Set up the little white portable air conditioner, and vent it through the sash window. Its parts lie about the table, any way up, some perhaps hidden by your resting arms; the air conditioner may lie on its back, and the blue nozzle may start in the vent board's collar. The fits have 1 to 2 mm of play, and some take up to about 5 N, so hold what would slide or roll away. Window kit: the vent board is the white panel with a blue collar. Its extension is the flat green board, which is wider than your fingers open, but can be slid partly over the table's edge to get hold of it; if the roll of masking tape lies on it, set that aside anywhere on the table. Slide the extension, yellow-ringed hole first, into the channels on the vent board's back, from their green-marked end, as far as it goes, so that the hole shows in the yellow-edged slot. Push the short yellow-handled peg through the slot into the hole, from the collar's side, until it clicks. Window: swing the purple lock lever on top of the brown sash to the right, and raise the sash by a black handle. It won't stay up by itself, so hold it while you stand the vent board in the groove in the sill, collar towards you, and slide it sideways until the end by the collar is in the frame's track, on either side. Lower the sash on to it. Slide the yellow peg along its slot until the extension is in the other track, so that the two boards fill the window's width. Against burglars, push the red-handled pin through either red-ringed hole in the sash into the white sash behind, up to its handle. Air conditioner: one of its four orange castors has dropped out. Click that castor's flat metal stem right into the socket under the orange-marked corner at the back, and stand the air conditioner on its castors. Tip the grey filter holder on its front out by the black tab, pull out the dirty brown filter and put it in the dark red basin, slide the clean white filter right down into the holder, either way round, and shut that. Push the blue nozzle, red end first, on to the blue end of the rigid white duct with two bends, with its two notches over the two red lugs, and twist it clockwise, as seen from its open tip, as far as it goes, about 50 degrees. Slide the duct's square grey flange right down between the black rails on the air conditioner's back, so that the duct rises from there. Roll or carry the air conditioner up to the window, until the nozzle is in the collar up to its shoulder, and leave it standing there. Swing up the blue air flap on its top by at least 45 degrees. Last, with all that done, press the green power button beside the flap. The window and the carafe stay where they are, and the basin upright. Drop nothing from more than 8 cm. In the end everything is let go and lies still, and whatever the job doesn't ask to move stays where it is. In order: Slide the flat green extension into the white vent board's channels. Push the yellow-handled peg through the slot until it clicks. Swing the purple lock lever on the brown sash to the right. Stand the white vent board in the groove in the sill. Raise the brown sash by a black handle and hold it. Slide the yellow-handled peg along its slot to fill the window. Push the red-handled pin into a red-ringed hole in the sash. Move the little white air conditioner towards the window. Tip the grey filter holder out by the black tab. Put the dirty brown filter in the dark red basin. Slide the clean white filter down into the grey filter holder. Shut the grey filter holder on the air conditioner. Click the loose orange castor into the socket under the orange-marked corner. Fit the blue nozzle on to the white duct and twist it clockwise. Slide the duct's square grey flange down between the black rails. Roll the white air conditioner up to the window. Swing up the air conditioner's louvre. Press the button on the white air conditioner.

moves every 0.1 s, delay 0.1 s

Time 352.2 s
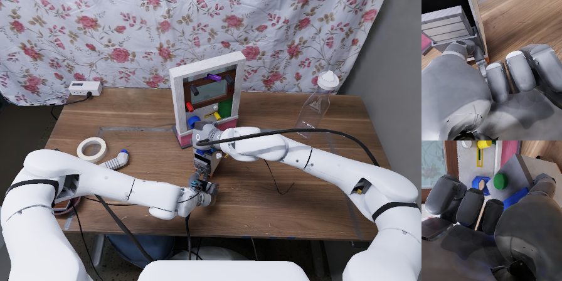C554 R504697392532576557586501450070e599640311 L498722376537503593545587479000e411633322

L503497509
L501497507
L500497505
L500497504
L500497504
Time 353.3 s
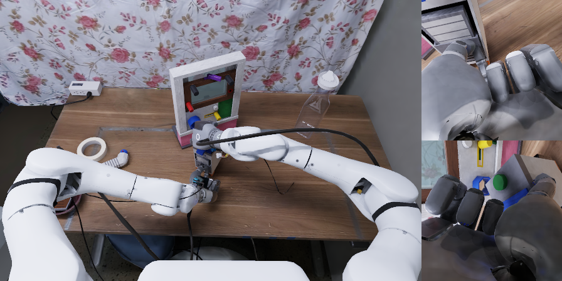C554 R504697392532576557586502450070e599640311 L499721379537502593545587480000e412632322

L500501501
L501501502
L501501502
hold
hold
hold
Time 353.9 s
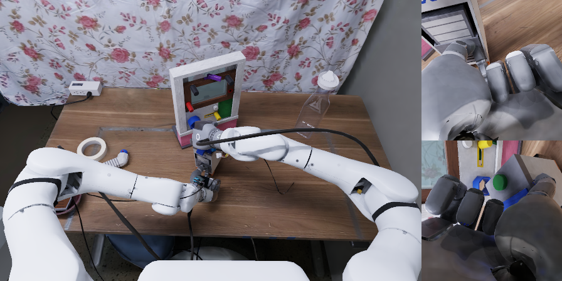C554 R504697392532576557586502450070e599640311 L499721379537502593545587480000e413632323

L501501502
L501501503
L501501502
hold
hold
hold
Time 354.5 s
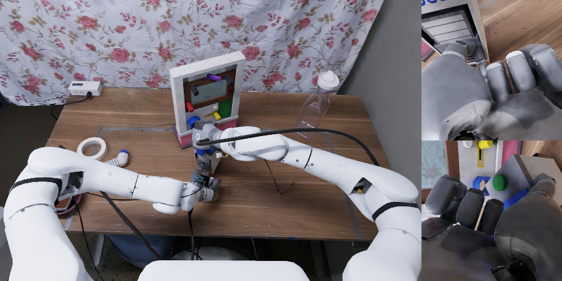C554 R504697392532576557586502450070e599640311 L500722380537502593545587480000e413632323

hold
L500500501
L501500503
L501500503
hold
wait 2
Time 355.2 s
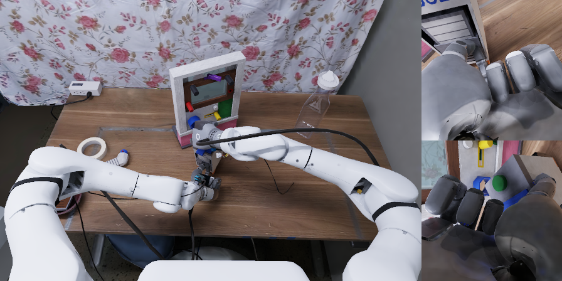C554 R504697392532576557586502450070e599640311 L500722381537503593545587480000e413632323

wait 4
L494500487
L487499474
L488502461498500499500
L492505455495500499500
L496504464495500499500
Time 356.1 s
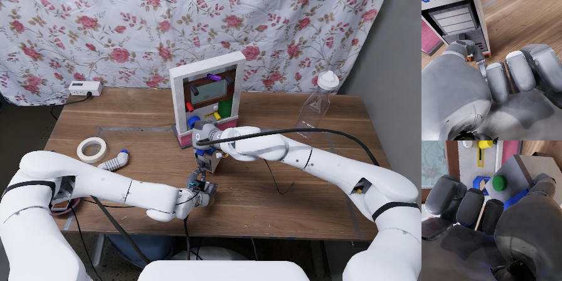C554 R504697392532576557586502450069e599640311 L495720373535502594546587481000e410633321

L509501468492499498500
L519498468488497496500
L524495473489498495500e510501506
L525493475489498495500e512499508
L527492475488497495500
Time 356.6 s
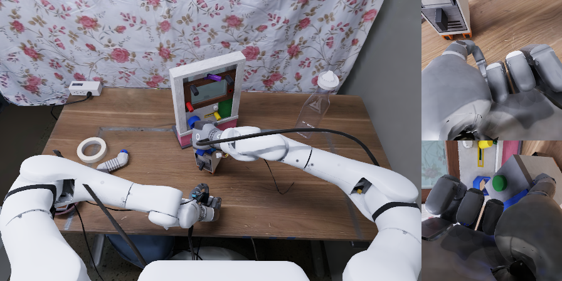C554 R504697392532576557586502450069e599640311 L499721358531517593550581469000e410635320

L524491481491498495500
L520495482493496492500
L515498481492493490500e500507497
L509501484494490487500e491509491
L501500494499488486500
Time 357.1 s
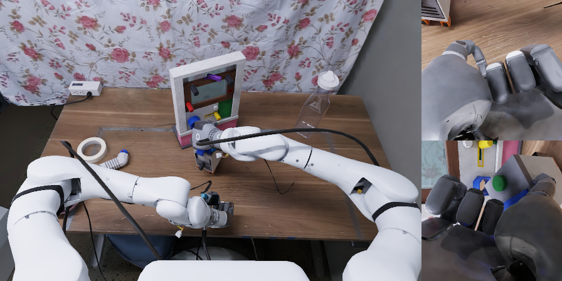C554 R504697392532576557586502450069e599640311 L508718350525527593563568463000e412638320

L493505495500487486500
L493507491500487486500
L492507492500487486500
L494507492500487485500
L493507492500487485500
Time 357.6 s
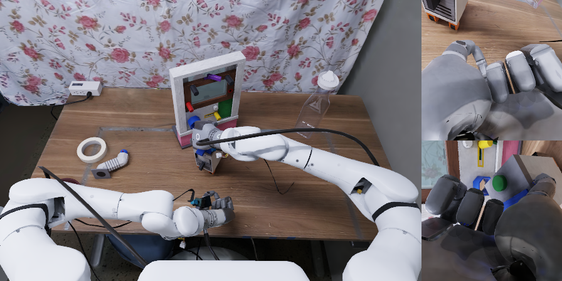C554 R504697392532576557586502450069e599640311 L505718351509519598584551482000e403645310

L493508491500487485500
L492509491500487486500
L492510491499487486500
L492510491499487486500
L493509492500487485500
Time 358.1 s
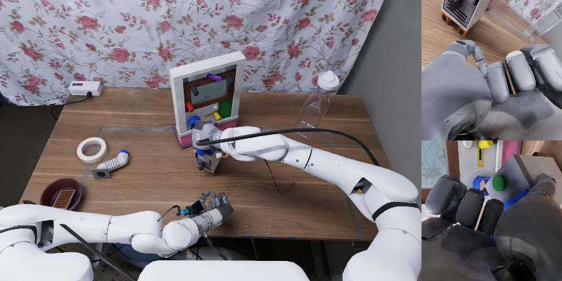C554 R504697392532576557586502450069e599640311 L501719352490516598596527505000e397652298

L493509493500486485500
L492509493500486486500
L493508494500487486500
L495507494500487485500
L495507495501487485500
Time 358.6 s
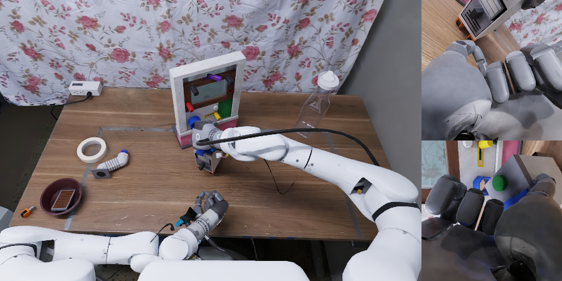C554 R504697392532576557586502450069e599640311 L497721352471517594596502529000e396660289

L495506495501487485500
L495507495500487485500
L495506495501486485500
L495506496501486485500
L496507495501487485500
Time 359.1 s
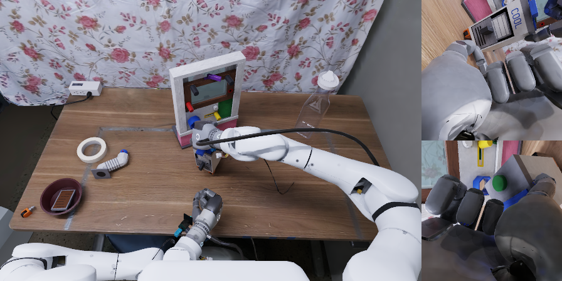C554 R504697392532576557586502450069e599640311 L493722353454523586583477551000e401668282

L495506496501487485500
L495506496501487485500
L495506497501487485500e519521477
L495506497501486484500e520521475
L493506497501486484500
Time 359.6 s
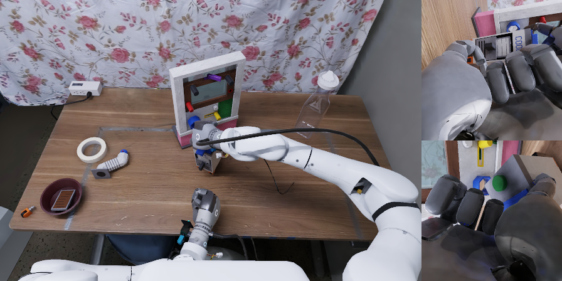C554 R504697392532576557586502450069e599640311 L490723353442533575561456566000e409677275

L494506497501486485500
L493505498501486485500
L493504498501486485500e525516471
L484498499501487487500e516512467
L473495497500486488500
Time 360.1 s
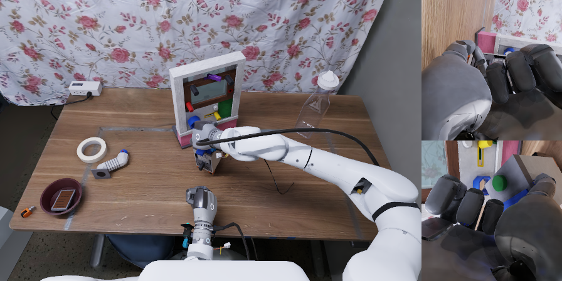C554 R504697392532576557586502450069e599640311 L486724354436546562531442575000e419685266

L466490499499488491500
L468485501500491493500
L467483501500492494500e490497474
L480490499500495496500e498500471
L477493496499494496500
